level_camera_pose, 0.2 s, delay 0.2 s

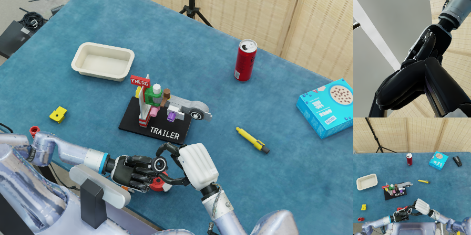R -39 961 496, -96 26 6, -13 -63 77, 42, tips -25 90 119, -43 122 140, -31 76 72, -48 78 65, -63 79 55. L -50 972 503, 62 -78 2, 78 62 -5, 35, tips 10 93 117, 31 121 140, 28 79 84, 44 75 72, 59 76 62. Camera 1135, 0 83 55, 100 0 0
R490740374404526506487437577042t500500500i500500500m500500500r500500500l500500500 L488743376562422502578562495035t500500500i500500500m500500500r500500500l500500500

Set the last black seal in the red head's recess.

R490740374404526505487437577000t500499501 L487743376563422502578562495052t501498504i500504501
